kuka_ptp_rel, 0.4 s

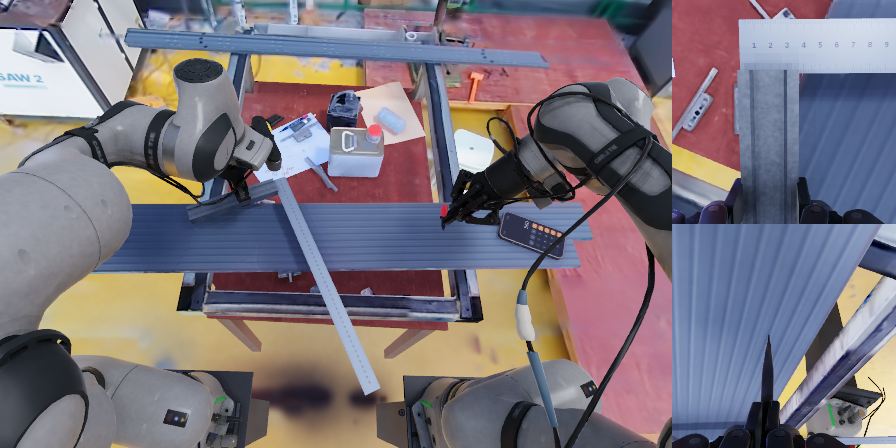R joints 20 -25 -28 -138 22 97 58, 352 -239 353, -22 57 -79, -94 -34 1, 8. L joints -11 -16 -1 -140 -1 124 52, 431 207 275, -1 0 -100, -91 -42 1, 37. Camera -4 17 1014, 45 -3 -89, 2 -100 5

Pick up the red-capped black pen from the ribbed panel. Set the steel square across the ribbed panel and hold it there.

R: PTP_REL {A1 4.08, A2 4.45, A3 -1.99, A4 0.10, A5 10.97, A6 0.85, A7 -3.08}
R: GRIP(0.0)
L: PTP_REL {A1 -1.76, A2 3.51, A3 0.28, A4 3.28, A5 0.31, A6 0.51, A7 8.47}
L: GRIP(0.3)
